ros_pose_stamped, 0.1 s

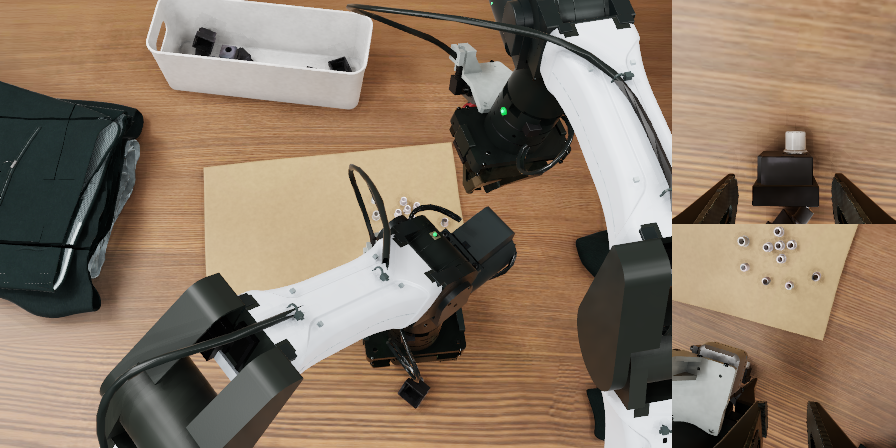R 397 -136 170, -10 22 -97, 29 -93 -24, 22. L 260 -66 25, -1 1 -100, 11 -99 -1, 46. Camera 6 -7 910, 42 2 -91, 1 -100 -2
right_pose: {position: {x: 0.3966, y: -0.1361, z: 0.1704}, orientation: {x: -0.981, y: -0.150, z: 0.035, w: 0.119}}
right_gripper: {position: 0.0223}
left_pose: {position: {x: 0.2599, y: -0.0663, z: 0.0253}, orientation: {x: -0.998, y: -0.055, z: 0.007, w: 0.005}}
left_gripper: {position: 0.0460}

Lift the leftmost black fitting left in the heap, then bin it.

right_pose: {position: {x: 0.3967, y: -0.1359, z: 0.1704}, orientation: {x: -0.981, y: -0.150, z: 0.034, w: 0.120}}
right_gripper: {position: 0.0233}
left_gripper: {position: 0.0419}
